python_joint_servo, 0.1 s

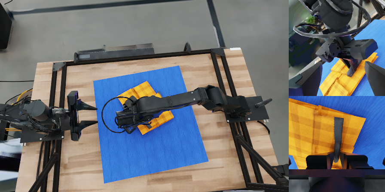R joints 7 136 131 -80 19 59, 1 25 127, 32 13 -94, -58 81 -8, 13. L joints -13 23 20 -3 -11 38, -26 194 258, -4 -99 -12, -77 10 -63, 49. Camera -256 12 966, 38 -2 -92, -9 -100 -2
right.servo_j([0.114, 2.366, 2.286, -1.390, 0.333, 1.024])
right.gripper.move(0.013)
left.servo_j([-0.223, 0.407, 0.351, -0.049, -0.185, 0.665])
left.gripper.move(0.049)

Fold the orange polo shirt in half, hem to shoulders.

right.gripper.move(0.000)
